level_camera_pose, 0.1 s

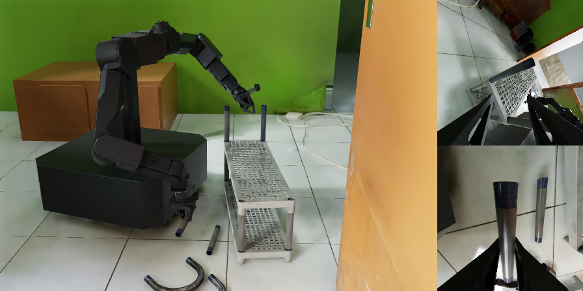R -123 869 1552, 12 99 7, 96 -10 -27, 23. L 159 582 2121, 46 39 -80, -36 -74 -57, 59. Camera 972, 0 34 94, 100 0 0
R469717638512599507596490473023 L540645780546539420464426443059

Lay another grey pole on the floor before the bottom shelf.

R469724639507600504597494476000 L532654775547537420474419447060
